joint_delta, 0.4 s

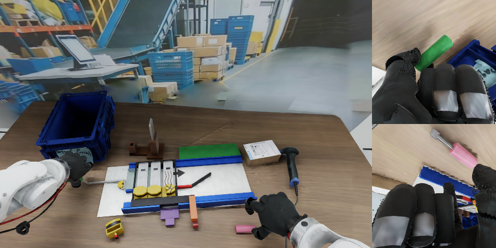R joints -128 -41 84 -121 -67 2 5, 292 -212 70, -1 42 -91, -100 -2 0, 37, tips -20 -118 192, -15 -170 193, -19 -128 102, 4 -122 105, 16 -120 95. L joints 56 -25 -21 -91 46 12 -19, 456 355 45, -6 8 -99, 100 8 -6, 18, tips -14 119 192, -17 153 194, -21 118 118, -1 113 120, 10 115 110. Camera 85 -14 684, 70 -1 -71, -2 -100 -1

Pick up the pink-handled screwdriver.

R500500500500500500500503t500500500i500500500 L506518498515492483521482t499500500i500501500
